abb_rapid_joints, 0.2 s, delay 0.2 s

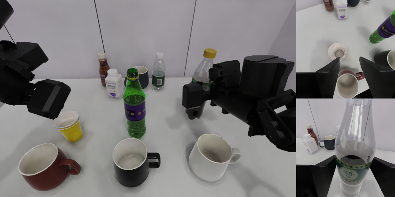R joints 23 76 28 34 7 2, 372 -169 162, 93 26 -25, 27 -96 0, 56. L joints -20 62 60 -57 1 0, 249 212 189, 49 -18 -85, -34 -94 1, 39. Camera 1 -7 404, 78 0 -63, 0 -100 0
T_ROB_R: MoveAbsJ [22.9,76.3,27.5,34.1,6.9,1.7], vmax, fine, tool0;
T_ROB_R: g_MoveTo 56.4;
T_ROB_L: MoveAbsJ [-19.7,61.7,59.7,-56.7,0.6,0.2], vmax, fine, tool0;
T_ROB_L: g_MoveTo 39.1;

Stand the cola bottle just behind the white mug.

T_ROB_R: MoveAbsJ [26.7,68.7,18.9,34.7,9.9,3.3], vmax, fine, tool0;
T_ROB_R: g_MoveTo 45.0;
T_ROB_L: g_MoveTo 40.1;
